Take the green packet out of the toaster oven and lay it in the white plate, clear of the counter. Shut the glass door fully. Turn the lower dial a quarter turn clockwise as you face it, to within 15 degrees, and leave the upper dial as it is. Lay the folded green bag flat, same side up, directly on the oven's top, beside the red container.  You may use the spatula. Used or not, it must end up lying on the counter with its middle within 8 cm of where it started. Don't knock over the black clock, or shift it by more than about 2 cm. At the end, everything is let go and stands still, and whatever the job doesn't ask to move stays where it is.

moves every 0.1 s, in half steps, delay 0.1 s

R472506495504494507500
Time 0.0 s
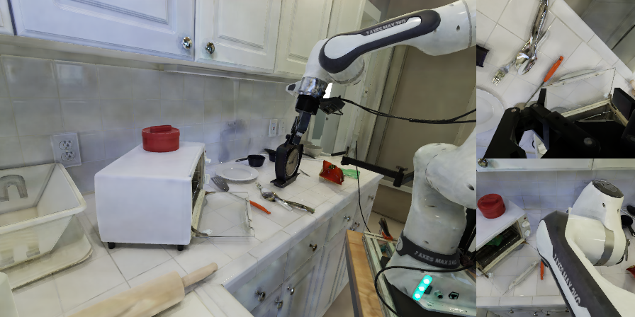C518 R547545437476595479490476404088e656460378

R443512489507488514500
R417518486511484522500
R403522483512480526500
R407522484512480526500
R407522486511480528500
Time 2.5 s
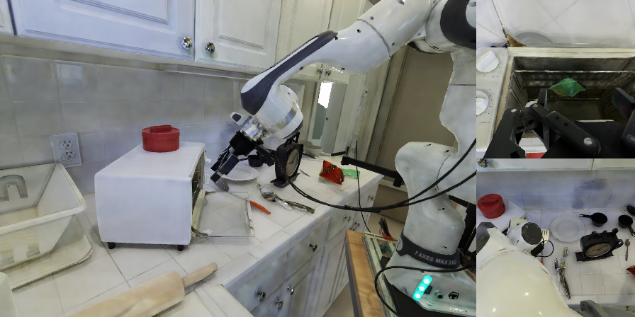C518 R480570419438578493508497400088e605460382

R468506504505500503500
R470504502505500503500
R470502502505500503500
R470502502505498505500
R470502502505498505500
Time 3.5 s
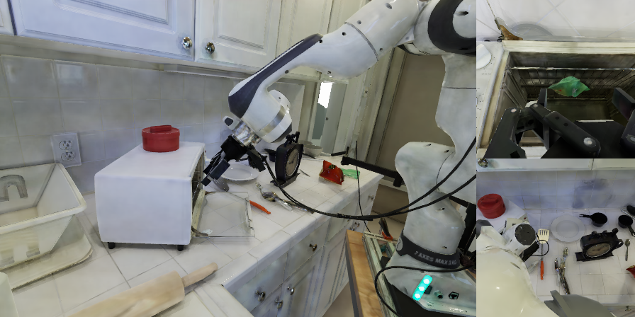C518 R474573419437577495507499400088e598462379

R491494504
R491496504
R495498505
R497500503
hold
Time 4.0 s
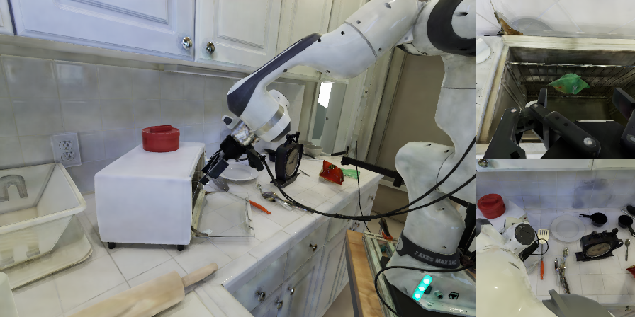C518 R473573419436576495508500400088e597462379

hold
hold
hold
R491504502498498508500
R482508504497494518500
R469514506494490530500
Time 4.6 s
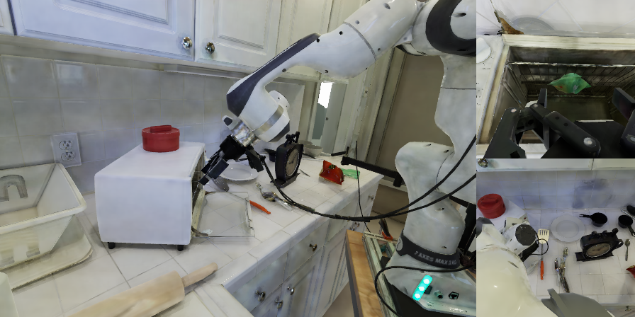C518 R472573419434575495508500400088e596463379

R460518510494486538500
R451520514495484544500
R448520515496482547500
R445522512497484543500
R444522510497484536500
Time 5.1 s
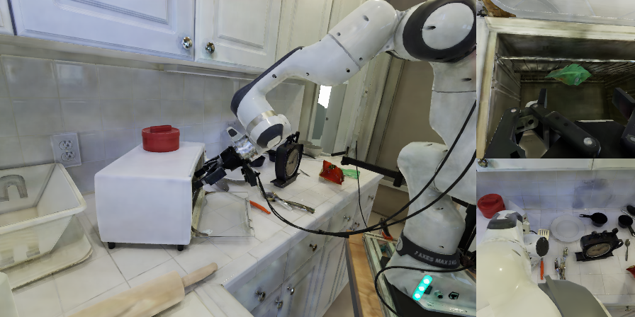C518 R466576420418555485517498401088e590466381

R441526505497486526500
R438528500499488520500
R443532497499490510500
R448534492499492504500
R460534494501494498500
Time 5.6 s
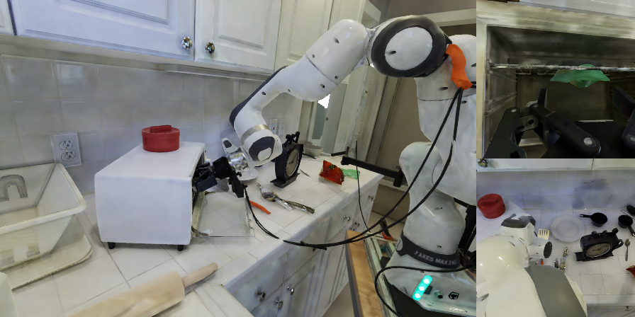C518 R456581421412541478524500403088e579473382

R469532494502496494500
R481522495500498494500
R483518495498500493500
R485516496498500493500
R488514497496502493500
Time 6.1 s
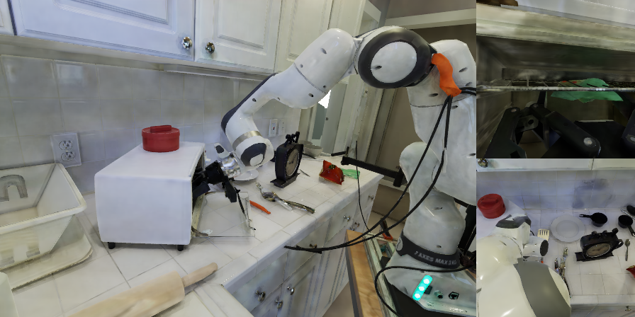C518 R451586420413543477526502404088e574478381

R486512496496502493500
R485510496496502493500
R485510494496502493500
R487510494496502493500
R489508495496502493500
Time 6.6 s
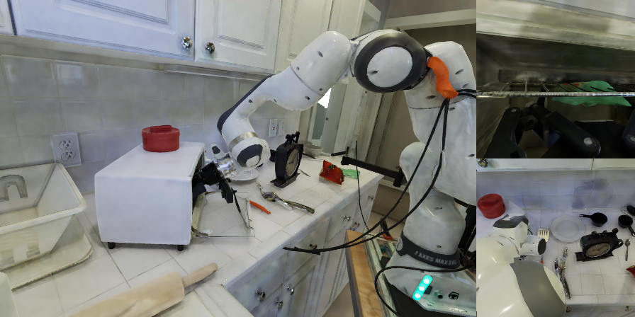C518 R448587420413543477527502404088e572480381

R493508496498502493500
R497508497498502493500
R499508498496502493500
R501508496496502493500
R503506497496502493500
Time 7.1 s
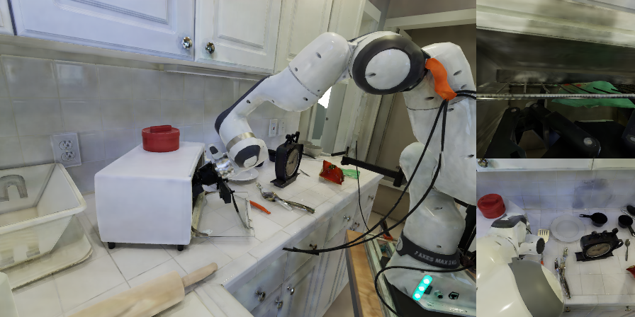C518 R447587420413543477526502404088e571480381

R503506497498500493500
R503504497
R503504495
R503504497
R503504497
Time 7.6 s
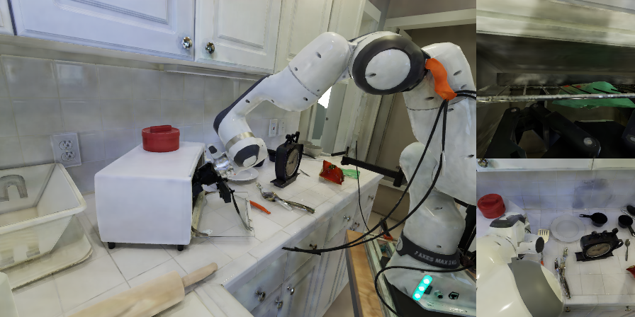C518 R447587420414545477525500403088e571481381

R503504497
R503502497
R502502499
R502502499
R504502501
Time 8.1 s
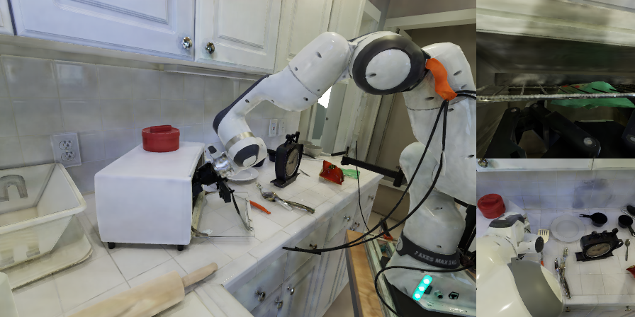C518 R446587419414546477526500403088e571481381

R504502501
R504502501
R504502501
R504502501500500500460
R504502501500500500460
R504504501500500500460
R504506501500500500460
R504506501500500500460
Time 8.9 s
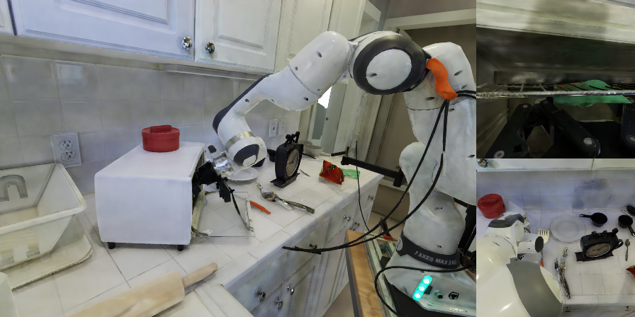C518 R446587419414546477526500403070e571480380

R504506501500500500460
R504506501500500500460
R504506501
R504506501
R504506501
R504506501
R508496502499500504490
R510486503498500508490
R520472503497502512490
R530460504496502515490
R550450505498502516490
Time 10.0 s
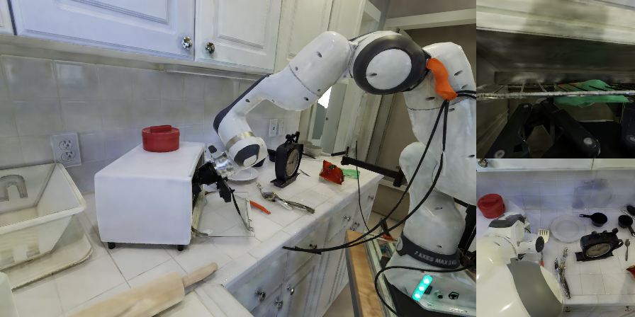C518 R447587419414545476526499403069e572480380

R567440505498504516490
R583436506498506514490
R594432504499506510490
R581434501499504510490
R582434501501504502490
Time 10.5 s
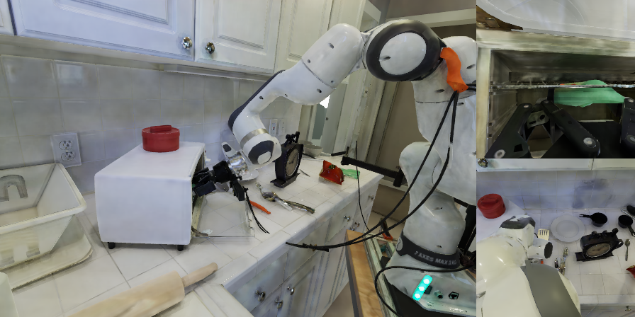C518 R459585422413544479523499403069e579474382

R587436500504502493490
R571440498504500493490
R575440499504502485490
R578446504503502474490
R581446515502508468490
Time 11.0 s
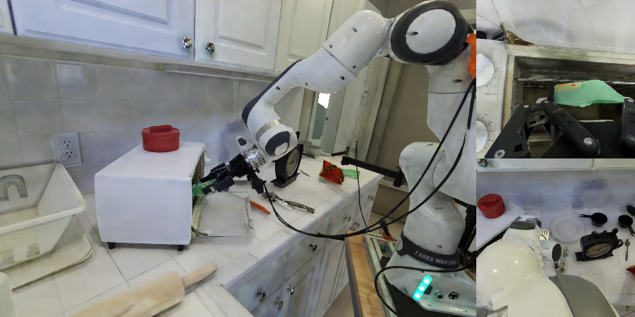C518 R475582425418555482522501403069e591466384

R578442525502514468490
R572440542498522475490
R565442550497530481490
R551450542494526490490
R546452545494530492490
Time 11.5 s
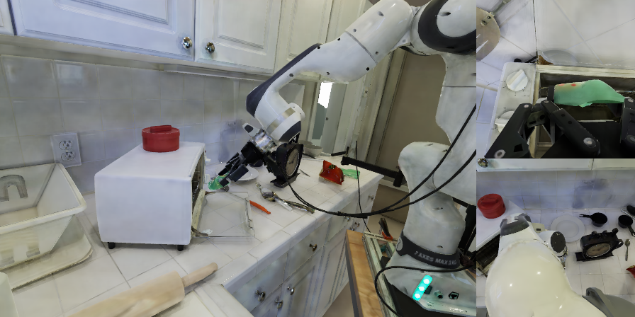C518 R489578434432573493512501401069e602461385

R544454553494534492490
R539454550493532494490
R539452554493534496490
R544452559493536494490
R541456554493534496490
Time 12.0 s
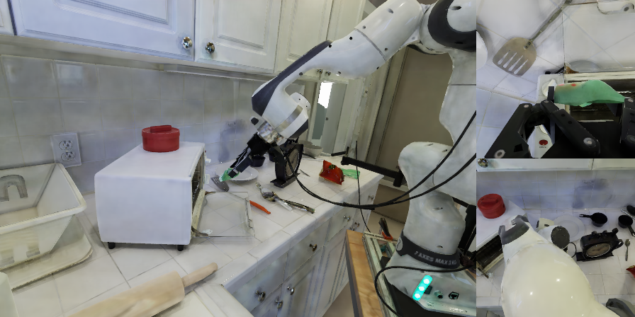C518 R497575446439579506492502400069e608459386

R542458561493536496490
R544462568492540498490
R535466555494534500490
R528476557495540503490
R523484562497544503490
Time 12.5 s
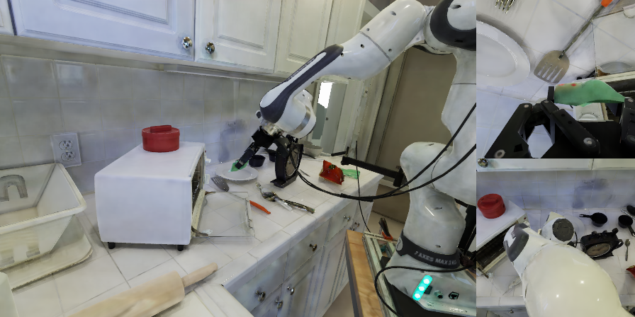C518 R505572459447583519470502405069e611459388

R513498570498550506490
R505512576500554508490
R497522580502556509490
R490528586504558509490
R485530595506556510490
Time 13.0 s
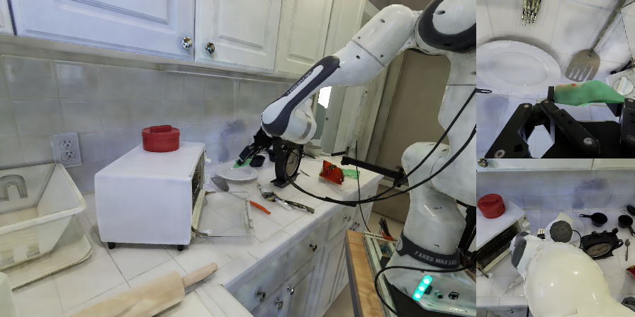C518 R509574471453581534442501418069e606460389

R479528602508554510490
R480520582506540508490
R479520586508538510490
R480518590509536513490
R484520593511536513490
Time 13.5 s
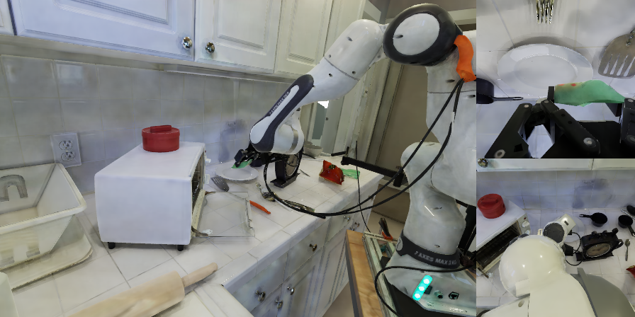C518 R508580485462578549423503436069e590467388

R486528600511536513490
R485532604511534513490
R483534601511532513490
R484522576507524512490
R483524566507522512490
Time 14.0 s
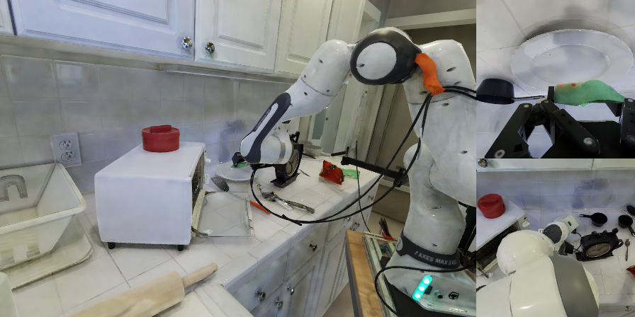C518 R508586500469573561413503451069e577477391

R481522555505518512490
R482522551505518512490
R486518546503516511490
R488516536503512511490
R488516528502510509490
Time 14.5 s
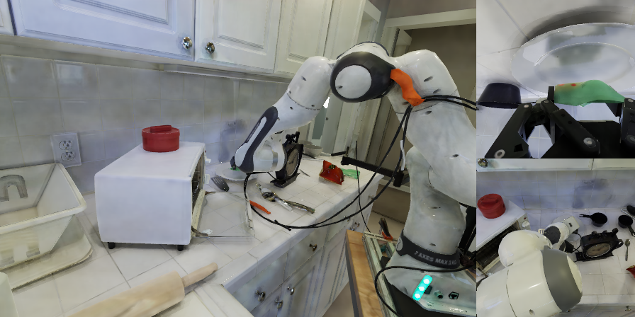C518 R507592508472569567409504459069e569485394

R490514522500508508490
R489510520500508508490
R490506516499506510490
R490504516499506510490
R492506514499506510490
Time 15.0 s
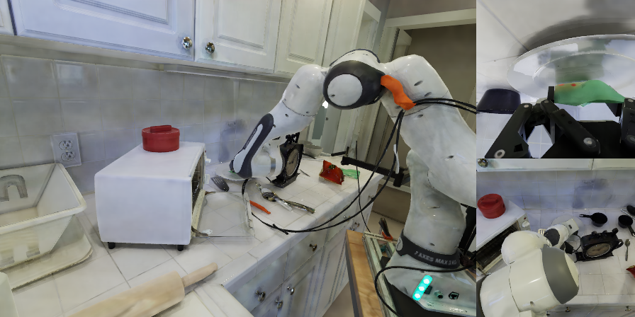C518 R507597509473568568408504460069e567489396

R492502514498506508490
R491498512498504508490
R489494511498504508490
R491492512498504508490
R491492512498504508490
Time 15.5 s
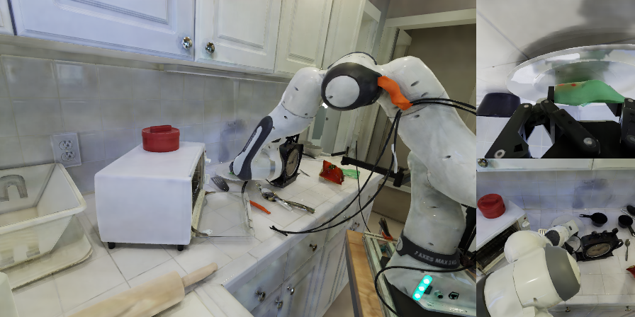C518 R507598510473568568408503461069e566490398

R491492510498504508490
R491492510498504506490
R493492511498504506490
R496494507
R497498503
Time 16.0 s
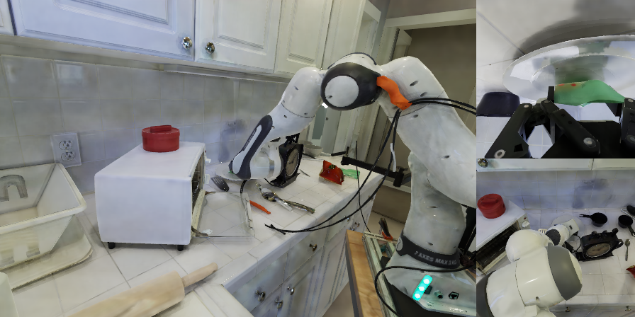C518 R506597511472568568408501461069e567490399

hold
hold
hold
hold
hold
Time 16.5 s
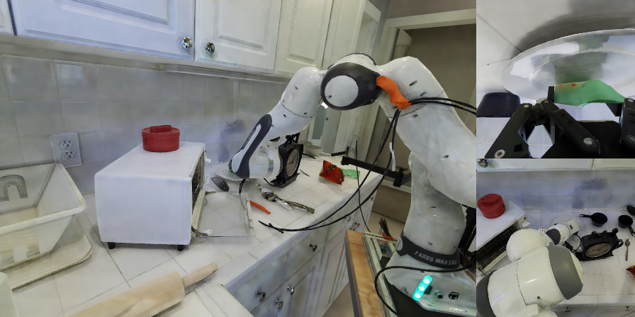C518 R506597511472567568407499463069e567490399

hold
R501500498501498498519
R501500498501498498519
R501500498501498498519
R501500498501498498513
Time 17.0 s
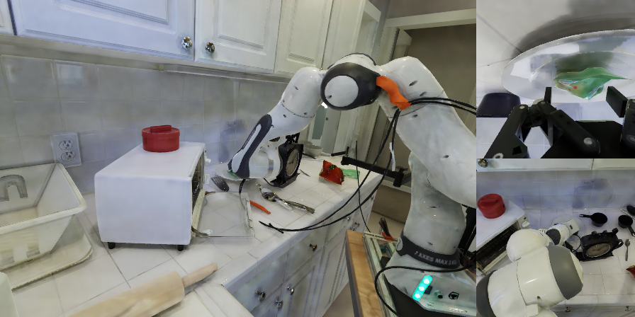C518 R506597511472567568407499463079e567490399

hold
hold
hold
hold
hold
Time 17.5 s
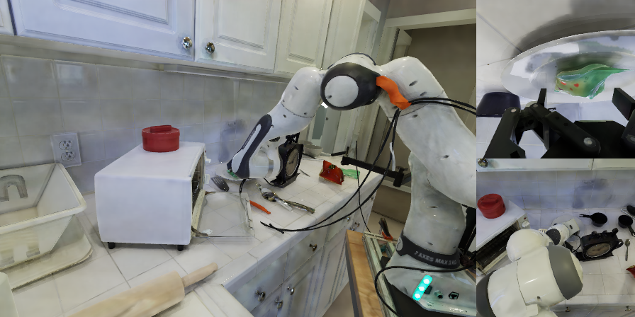C518 R506597511472567568407500462088e567490399

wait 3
R504482493
R508466486
R511444474498498499500
R515428460494494498500
R517424444491486496500
R520424433487478494500
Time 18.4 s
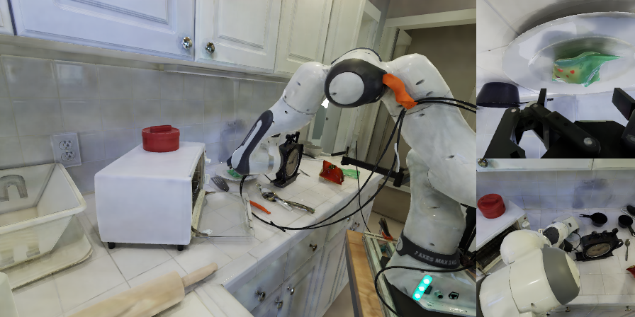C518 R505591510471567569408502460088e569486396

R521434421484468492500
R521440414480460489500
R520442410478456488500
R518442408478452488500
R516440407480452489500
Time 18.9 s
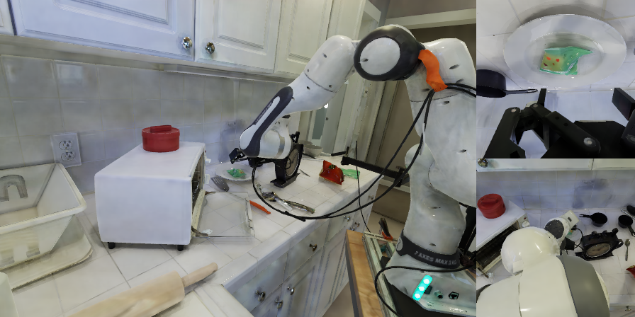C518 R505581498464575556419504442088e582473393

R516440407480450489500
R517444413482454489500
R519448420484456492500
R521458437487466493500
R522468450489472493500
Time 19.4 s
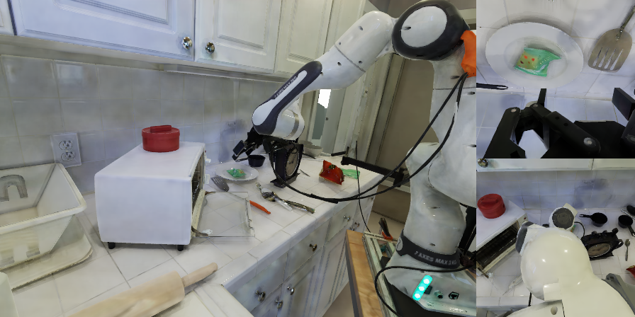C518 R505572483456583535439502421088e599463392

R519480468493482496500
R517488482497490497500
R517494492
R514498495
R513498497
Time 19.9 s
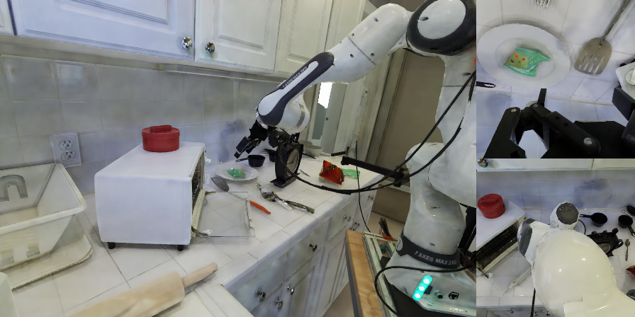C518 R506569479455585528447500415088e606461391

R513496497
R511494499
R509494498
R503496497
hold
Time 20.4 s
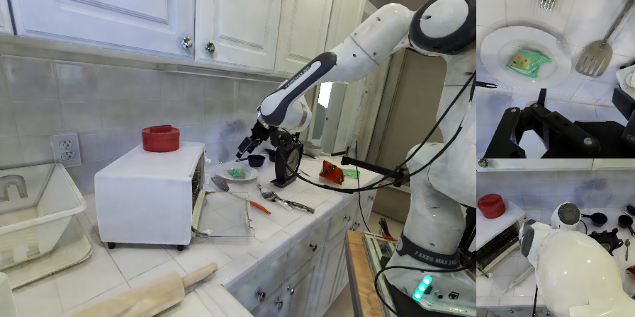C518 R508569479455585528448501415088e607460391

hold
hold
hold
hold
hold
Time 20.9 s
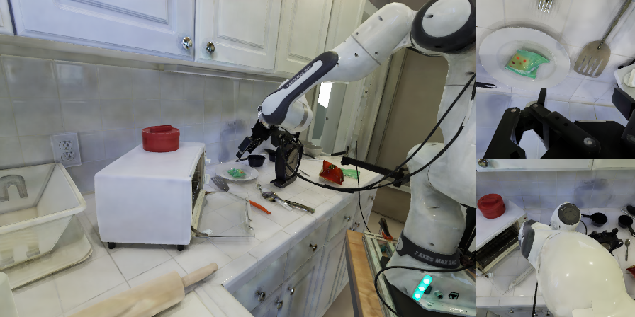C518 R508569478455585528448500415088e608460391

hold
hold
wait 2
R522488489499502496500
R544476476498504491500
R566462462495504486500
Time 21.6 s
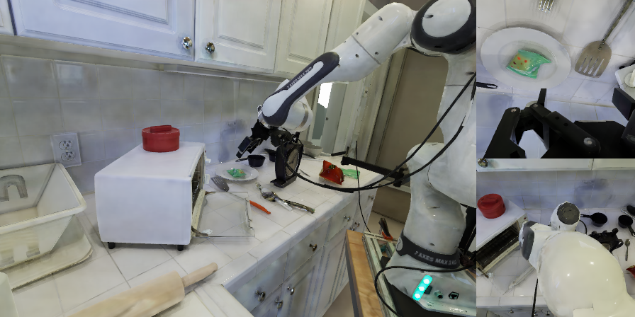C518 R508569478457586529447502415088e610460391

R578450446493504488500
R580446441492504490500
R584444442492504492500
R582446439492502490500
R582448439492502490500
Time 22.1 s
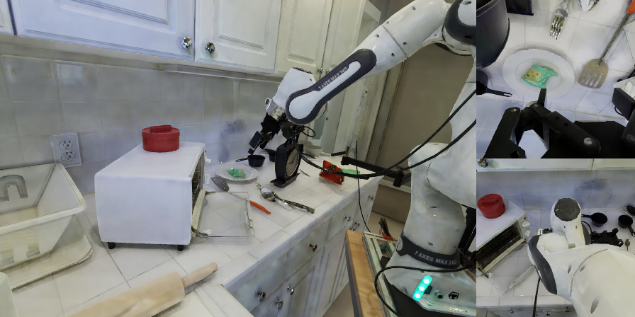C518 R521562472467590528445506417088e626457389

R583448443495502488500
R588450449495504486500
R587454455495504486500
R589458462494504484500
R591462468494502484500
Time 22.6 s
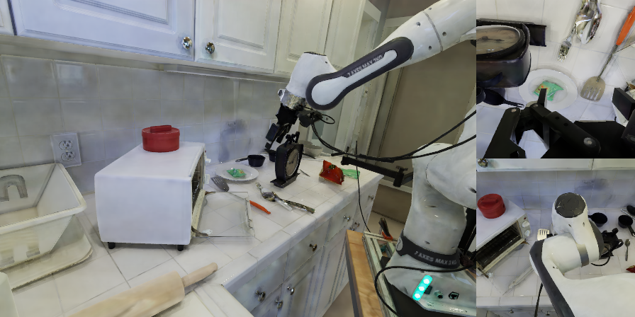C518 R537553465478594526443510418088e644457382

R592464475494502484500
R592466479494502484500
R592468481494502482500
R590468482493500481500
R560476485495498488500
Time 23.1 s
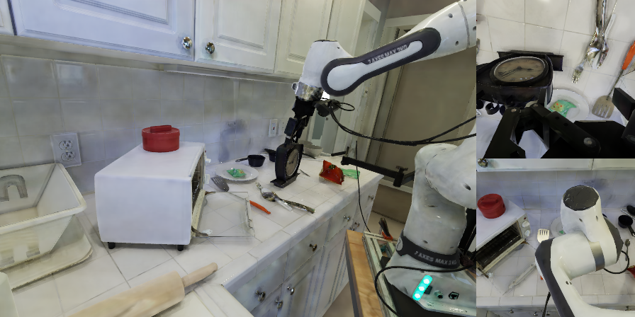C518 R555547462491597524441514421088e655460377

R551478489495496488500
R546480490495494488500
R546480491495494488500
R539478494496494491500
R531480494496492493500
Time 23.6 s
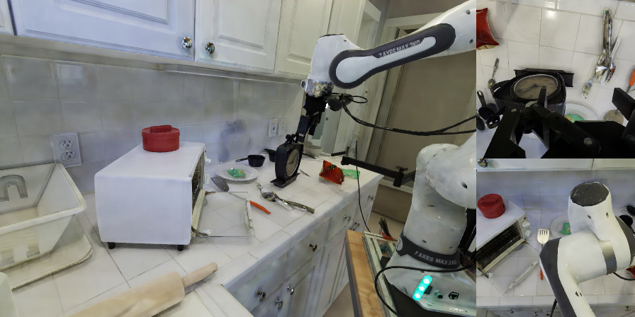C518 R566544461500598522439517422088e659462373

R518484494497492495500
R514486495497492495500
R512488495497492495500
R514488495495492495500
R514488495495492495500
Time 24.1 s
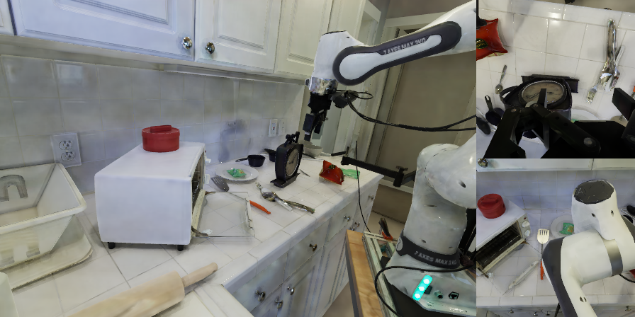C518 R571542461504598521439519423088e661462371

R514486495495492497500
R511488497497492497500
R505488495496490499500
R499490496498490499500
R497492495498490499500
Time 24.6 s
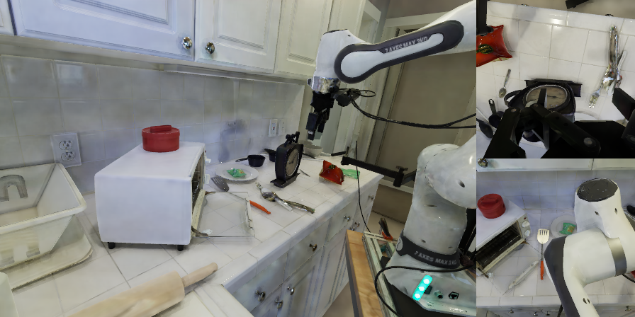C518 R574541461506598520439520423088e662463371

R495494495496490499500
R495496495496492499500
R495496497496492501500
R495496497
R495498495
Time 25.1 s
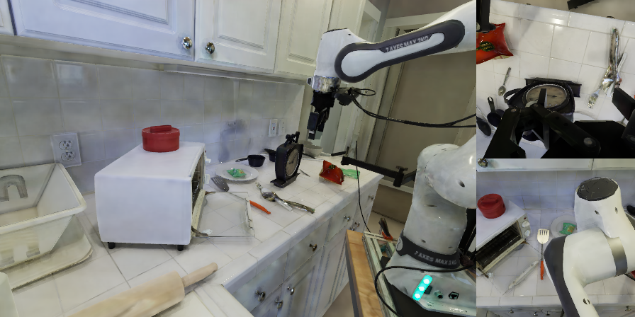C518 R574540461506598521442521421088e662463370

R495500495
R495502495
R497502497
hold
hold
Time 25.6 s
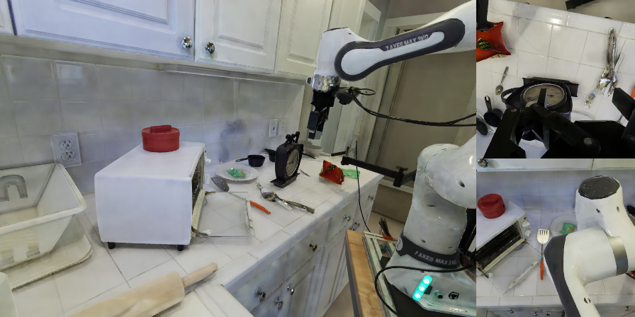C518 R574540460505598519443519420088e662463370

hold
hold
R512492526500502500500
R524484552499504502500
R524484552
R530482566
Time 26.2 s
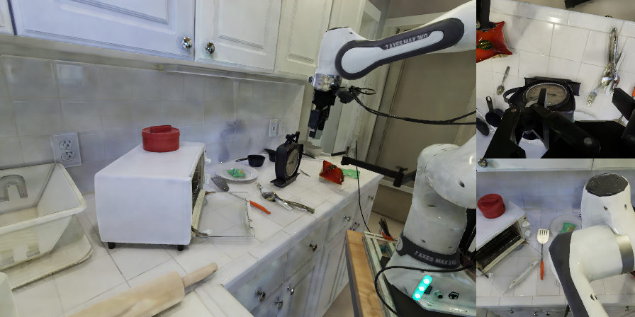C518 R575539463504598519442517421088e662463371

R532482573501502498500
R538478584501504498500
R528484565
R529484570
R529482572501502498500
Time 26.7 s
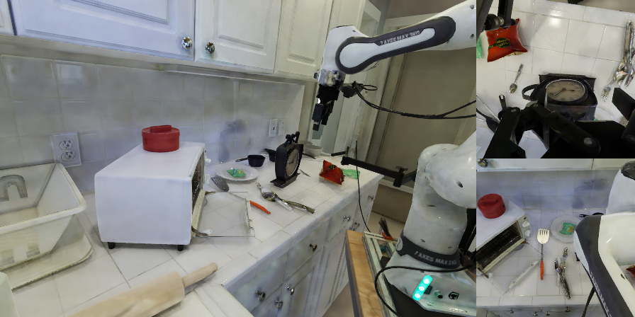C518 R582535475502598518440516422088e660462373

R534480583500504500500
R529484570
R528482574
R527480578500504500500
R531478587
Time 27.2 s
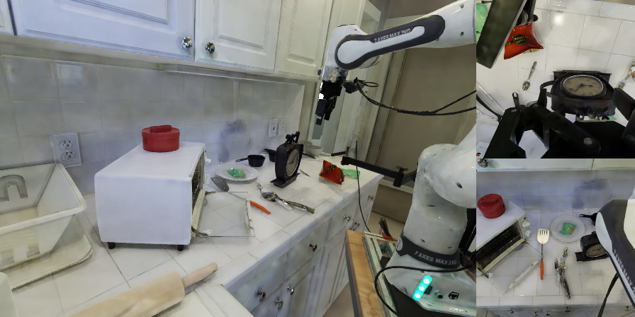C518 R588531487501598518438514422088e656460377

R524484573
R528484576501504498500
R529482578500504500500
R535480586
R527484569
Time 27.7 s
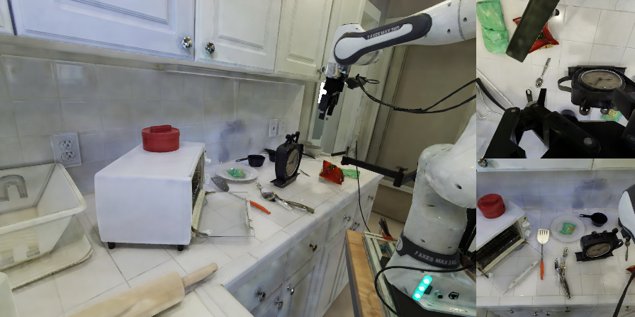C518 R595527500499599517437513424088e651459382

R533486569500504500493
R537486570498504499493
R548484577498504499495
R537488562
R542488559499504498490
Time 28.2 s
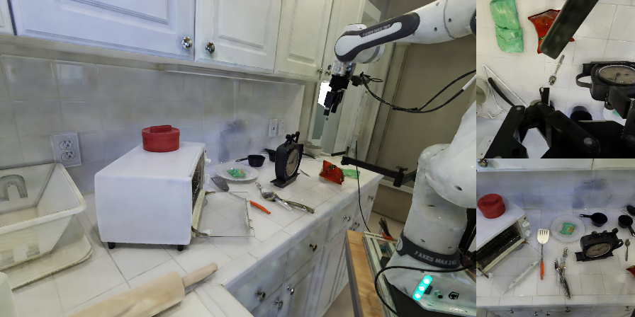C518 R604524512497599516435510425080e645458387

R547490558498504499490
R560490563498506499493
R550492553
R552490555499504498491
R555490558499504498491
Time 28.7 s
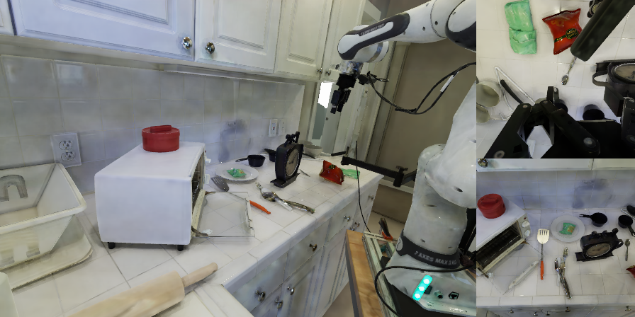C518 R614522521494599515432508427069e638458392

R566490565499506498493
R555494556499506496500
R562502556500506494491
R567510559498506493491
R571514558497506495493
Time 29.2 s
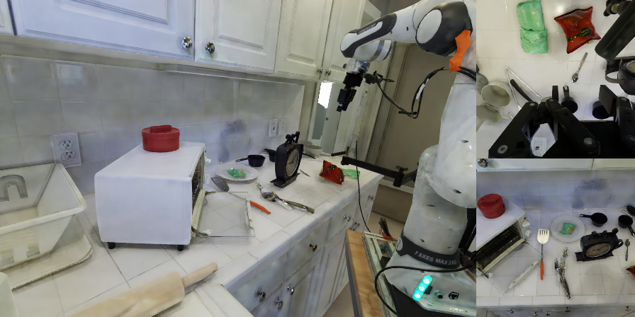C518 R624520529490598515431504428055e629459399

R575536553498506493500
R575556547498508493500
R563562537498506493500
R557574528497506495500
R550582524499506496500
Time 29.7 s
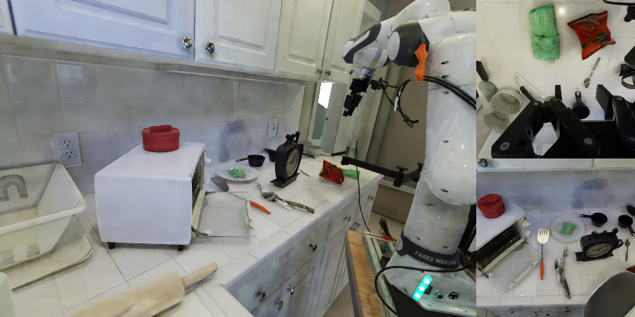C518 R636526536490599514429502430052e620463408

R548592521501506496500
R537578516
R536582514
R536586512502504501500
R541596511
